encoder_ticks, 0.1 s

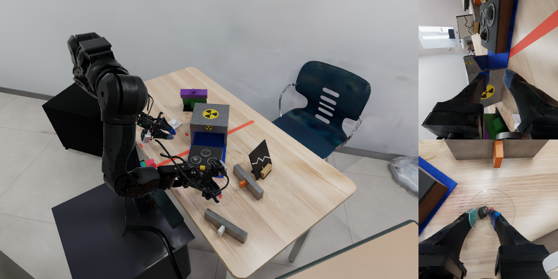R joints -22 21 0 84 22 -4 -24, 228 -243 21, 60 -5 -80, -8 -100 1, 20. L joints 2 -44 58 84 62 20 -1, 209 60 78, 61 -68 -41, -32 26 -91, 22. Camera -124 -718 825, 41 61 -68, 83 -56 0
1801,2287,2045,3008,2304,1997,1776,20,2076,1550,2709,3008,2748,2273,2034,22

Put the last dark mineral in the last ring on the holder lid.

1802,2284,2041,3009,2304,1996,1771,0,2076,1550,2709,3008,2748,2273,2034,22
